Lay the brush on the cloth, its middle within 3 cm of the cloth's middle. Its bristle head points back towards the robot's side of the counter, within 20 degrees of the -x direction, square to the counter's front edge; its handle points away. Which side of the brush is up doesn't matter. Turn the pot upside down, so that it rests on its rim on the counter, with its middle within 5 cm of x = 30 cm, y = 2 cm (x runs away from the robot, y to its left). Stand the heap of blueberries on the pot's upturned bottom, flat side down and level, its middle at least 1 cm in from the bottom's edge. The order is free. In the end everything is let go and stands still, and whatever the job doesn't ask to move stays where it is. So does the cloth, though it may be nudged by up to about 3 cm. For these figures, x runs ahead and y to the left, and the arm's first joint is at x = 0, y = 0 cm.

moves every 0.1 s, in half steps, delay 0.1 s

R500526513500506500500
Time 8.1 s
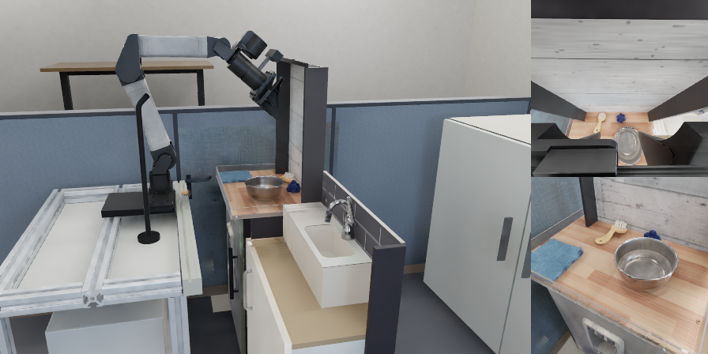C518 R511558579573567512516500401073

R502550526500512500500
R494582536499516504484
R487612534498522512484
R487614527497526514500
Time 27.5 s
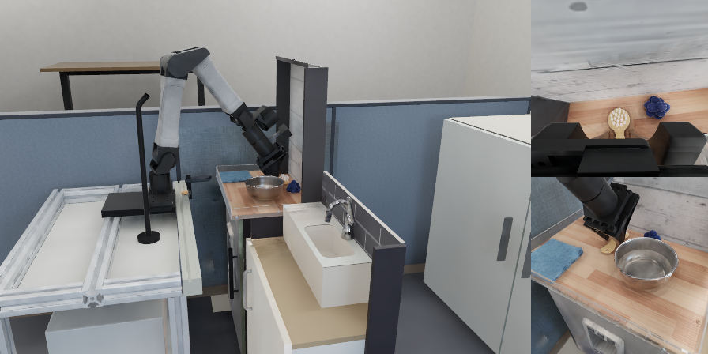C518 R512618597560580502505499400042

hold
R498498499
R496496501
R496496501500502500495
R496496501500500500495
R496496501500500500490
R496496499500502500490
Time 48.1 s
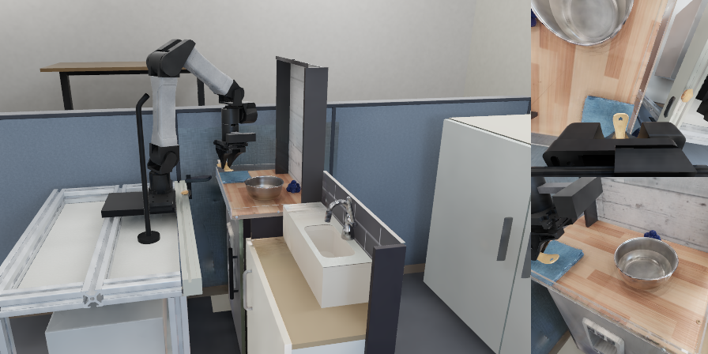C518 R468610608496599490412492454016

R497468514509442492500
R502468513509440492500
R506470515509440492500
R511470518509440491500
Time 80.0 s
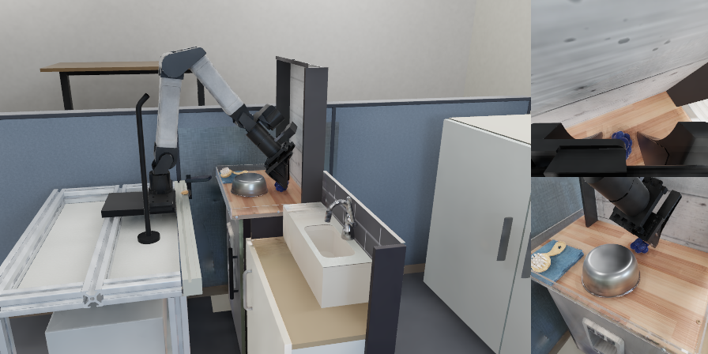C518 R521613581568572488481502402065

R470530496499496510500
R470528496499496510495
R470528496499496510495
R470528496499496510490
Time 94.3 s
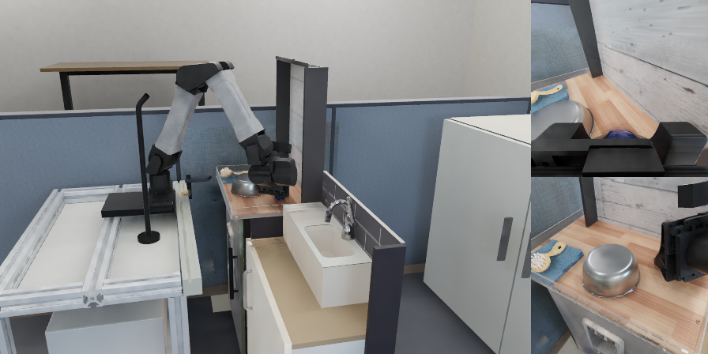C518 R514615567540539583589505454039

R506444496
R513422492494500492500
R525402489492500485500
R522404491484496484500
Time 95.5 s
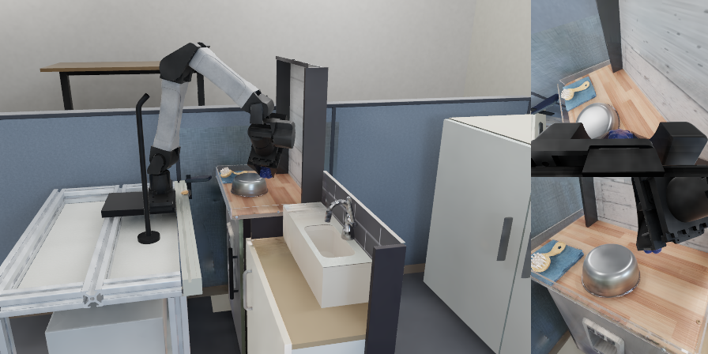C518 R501601572516570569595508469039

R487476489445478494500
R489478490446480497500
R493476489445482494500
R495474490446482492500
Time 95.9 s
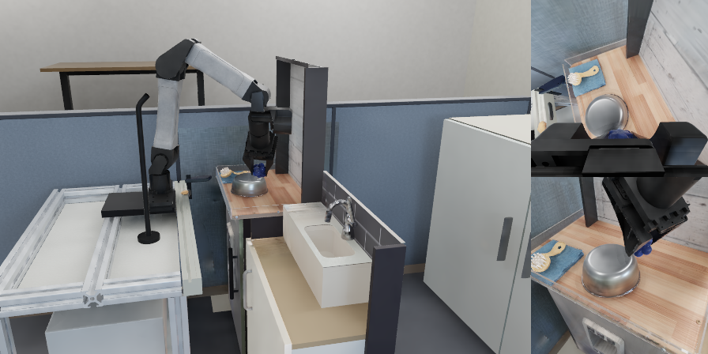C518 R496602574506585553598505481039

R495472490446484491500
R497472491448484491500
R497472491449486489500
R498472493449486489500
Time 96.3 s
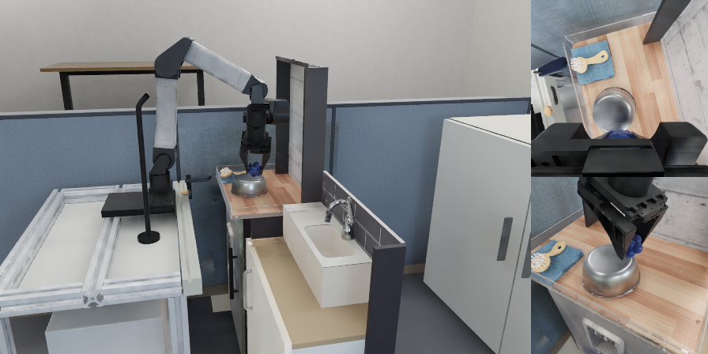C518 R492603575498597526600503495039

R500470494450486485500
R499470496450486485500
R502470494451486484500
R501472496453488484500
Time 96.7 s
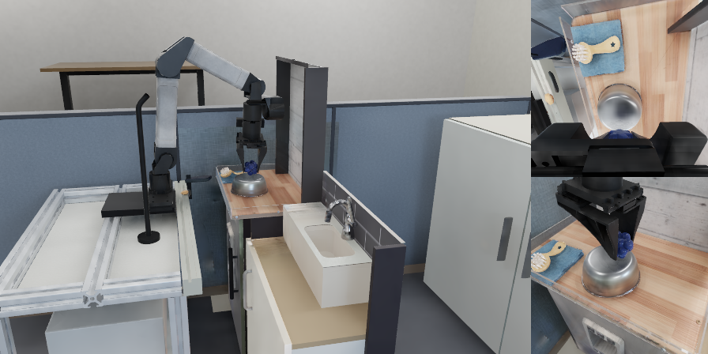C518 R489602577499600500600501507039

R503476497455490483500
R505480497456492485500
R505486497456494487500
R504490499456498487500
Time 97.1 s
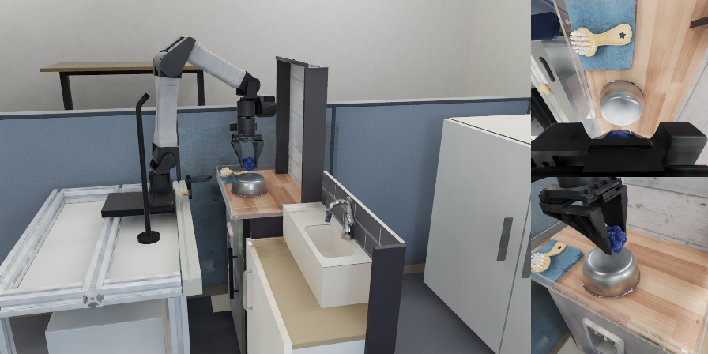C518 R487601578505597477599499516039

R509488503459498484500
R513484506463502484500
R515484507466504482500
R518490510472504482500
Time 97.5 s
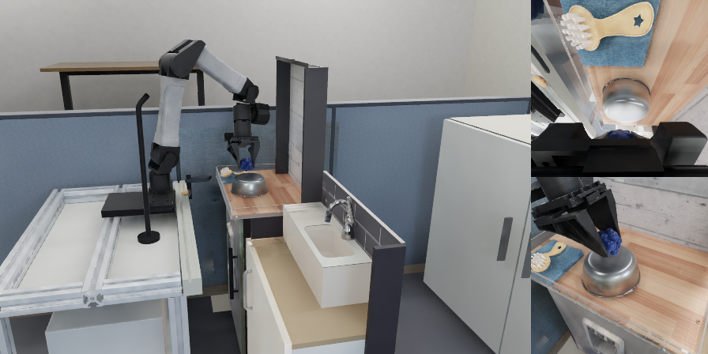C518 R486601579509589456598500520039

R516498509478504484500
R514508509485504487500
R513512506493504489500
R512510508497504491500
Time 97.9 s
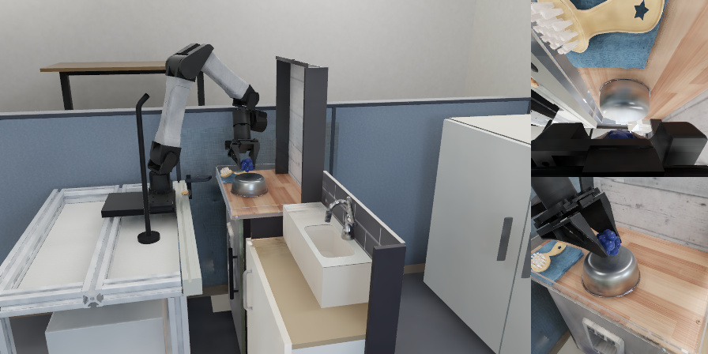C518 R487603579512583446598498520039

R510512508500504494500
R506516506
R506516506
R503516503
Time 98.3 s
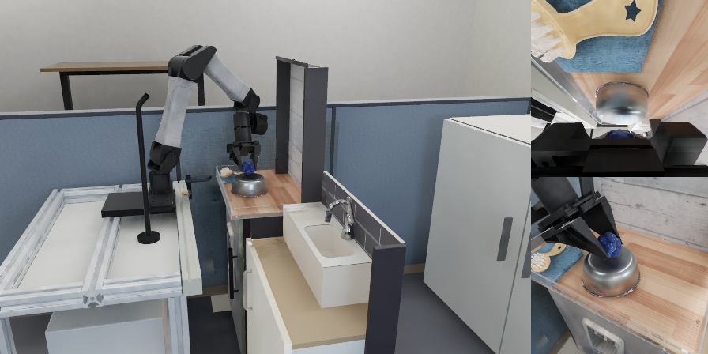C518 R488604579514583445598496519039

R501518503
R500518500
R496516499
R496512499
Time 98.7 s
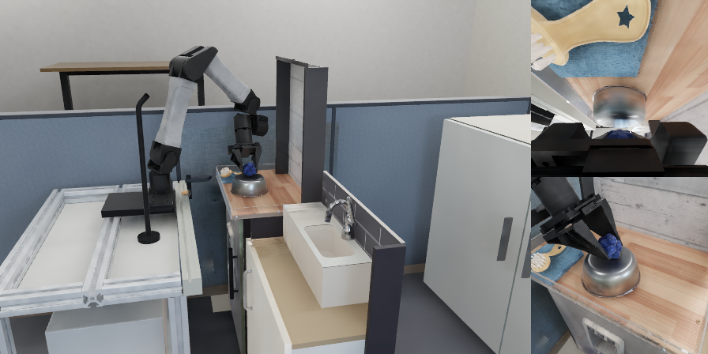C518 R489606580514583446598495519039

R498508499
R498508499
R498508499
R498508499
R498506499
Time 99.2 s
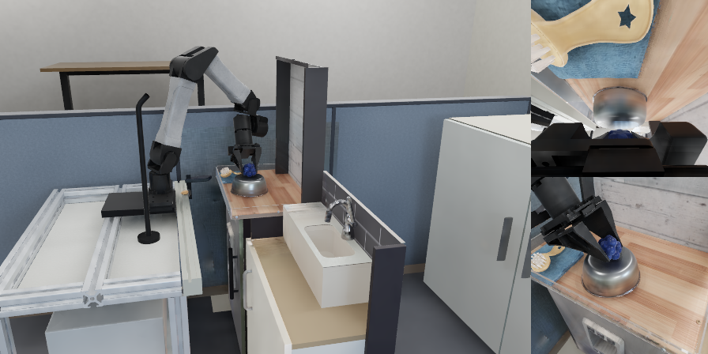C518 R488607580514583446598495518039

R498504499
hold
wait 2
R500504500
R500506500
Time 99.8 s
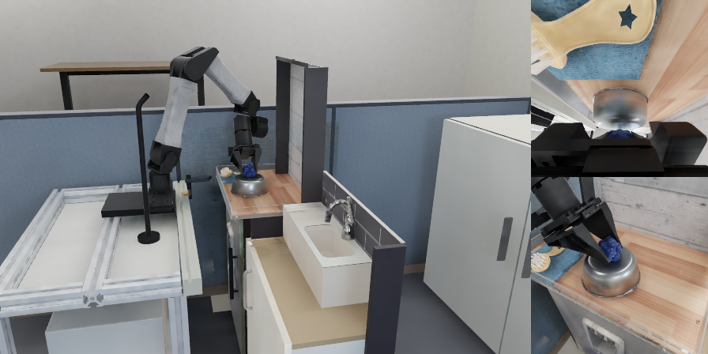C518 R488607580514583446598495518039

R498506499
R498504499
hold
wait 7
R498502499499500502531
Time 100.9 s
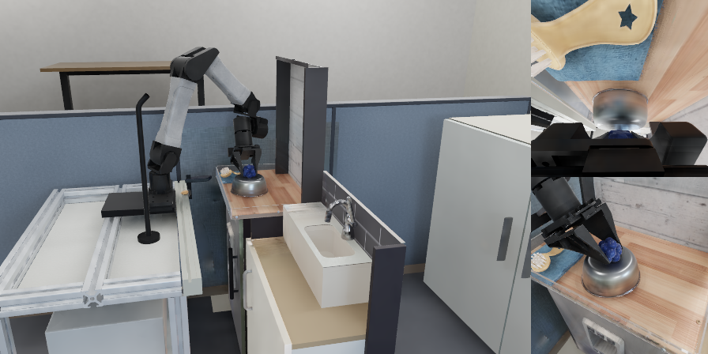C518 R488608580514583445598495518039

R498502499499500502531
R499500502502500501520
R503496503
R503496503
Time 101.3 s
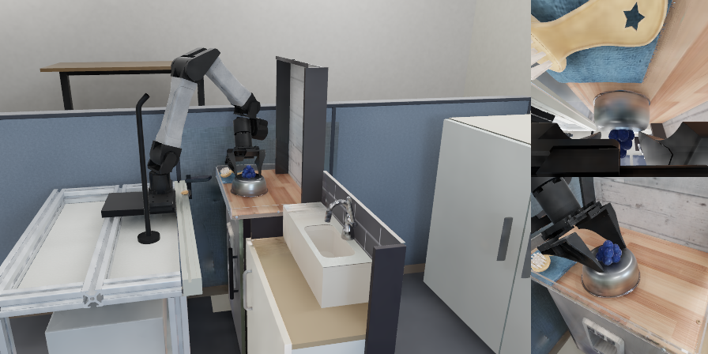C518 R488609579513583445598497518068

R503496503
R503496503
R503496503
R502480507
R501464511
R501444515505502497500
R509430524509504491500
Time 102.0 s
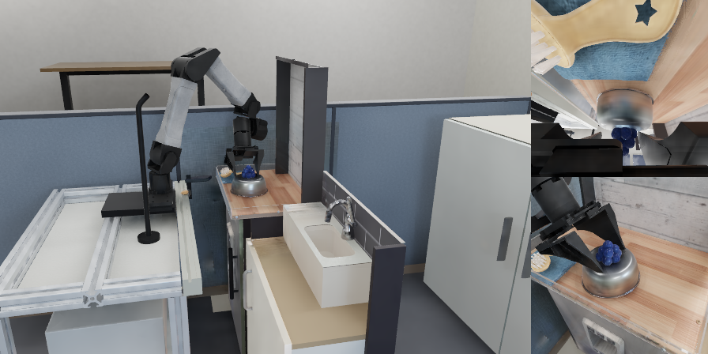C518 R486606579509582443598501517068

R512428527518510485500
R510434527522516484500
R506446521530524487505
R503456518534530486505
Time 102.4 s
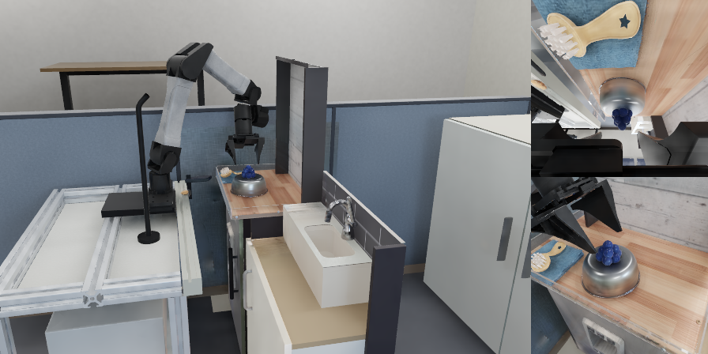C518 R487597582510586450599496512069

R500460513538536487500
R498460512538538487500
R499460515538538487500
R497460514538538487500
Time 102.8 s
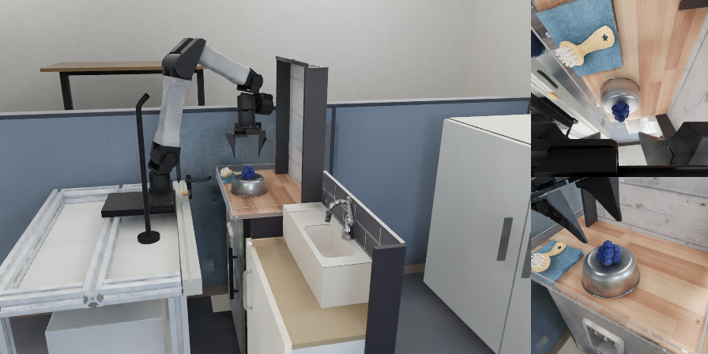C518 R487593584506594465599491492073

R497460514540538488500
R497458514540538488500
R499458515540538488500
R499458516540538488500
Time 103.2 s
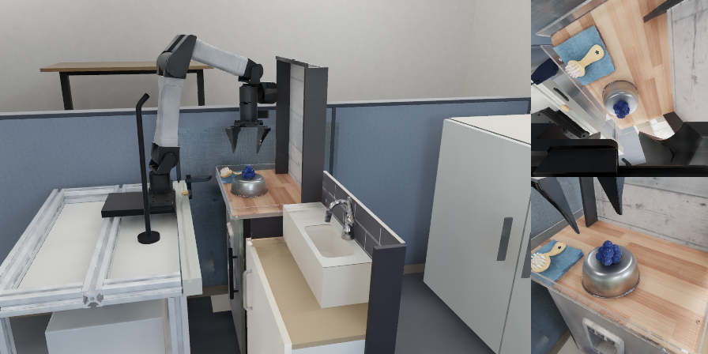C518 R486589584504598482595491471073

R499458516539538490500
R501456517540538488500
R503458516535534489500
R503460516532530487500
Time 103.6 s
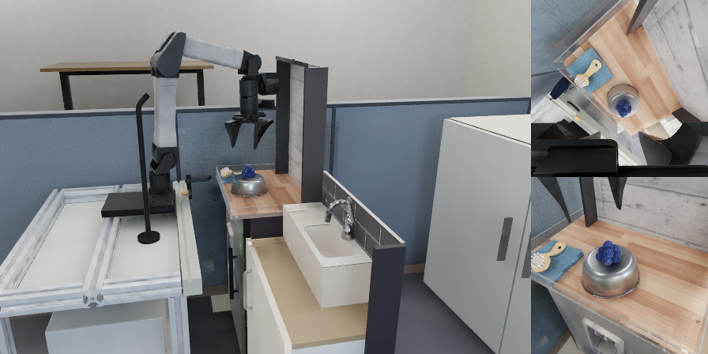C518 R486584585505600499588495452073

R504466514525524489500
R504472512520518492500
R504478506513512494500
R507480504506508494500
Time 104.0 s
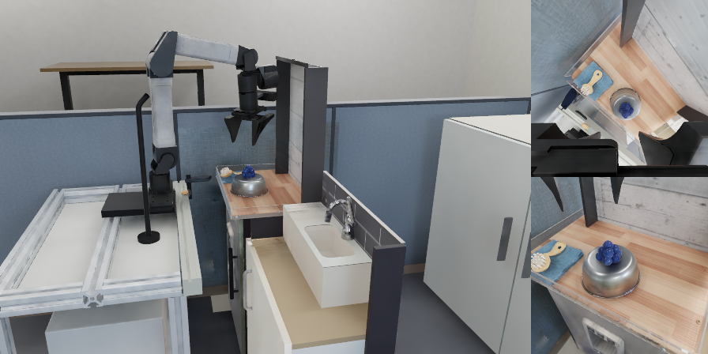C518 R486582586507599509582499443073

R508482503504504493500
R508482501503504492500
R508482501503502492500
R509482499503502492500
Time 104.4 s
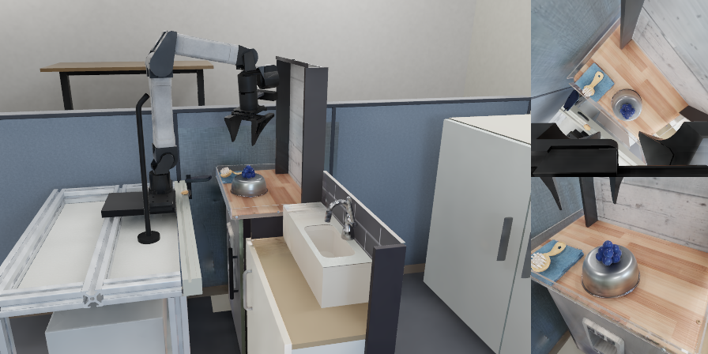C518 R486581587507599510582500442073

R507486498500502494500
R504492499
hold
hold
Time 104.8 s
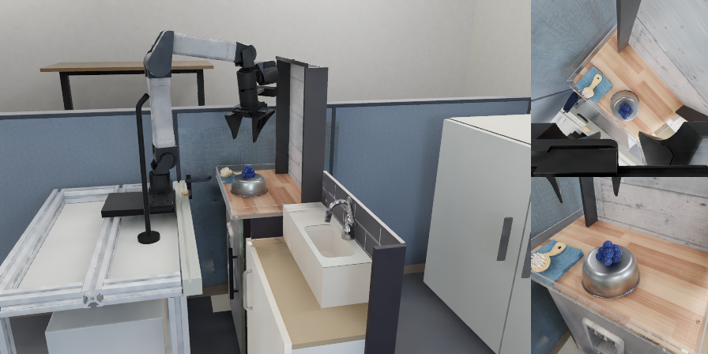C518 R487579587510599511581498441073

hold
hold
hold
hold
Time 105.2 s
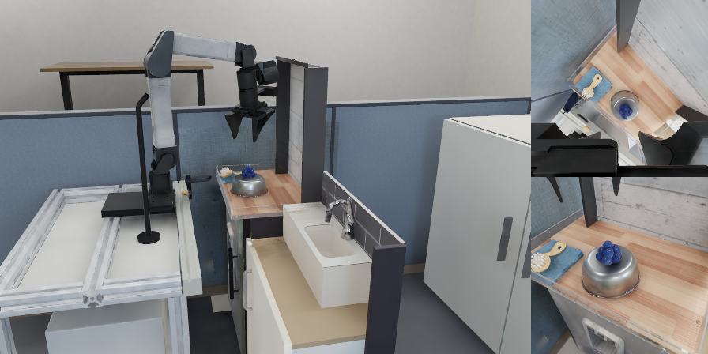C518 R487579587510599511581498441073

hold
hold
hold
hold
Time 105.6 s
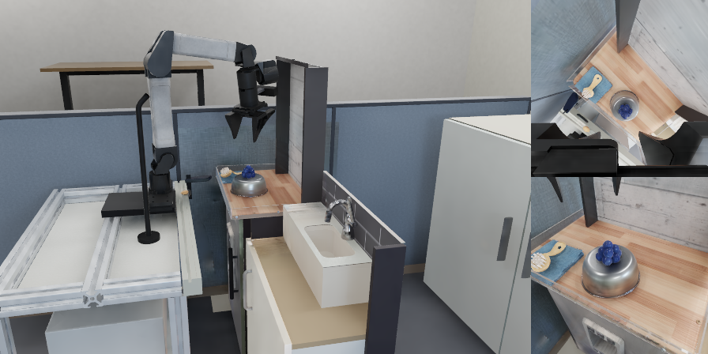C518 R487579587511599511581498441073

hold
hold
hold
hold
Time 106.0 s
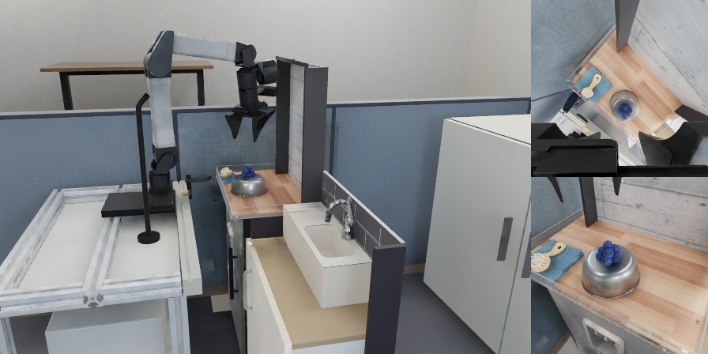C518 R487579587511599511581498441073

done
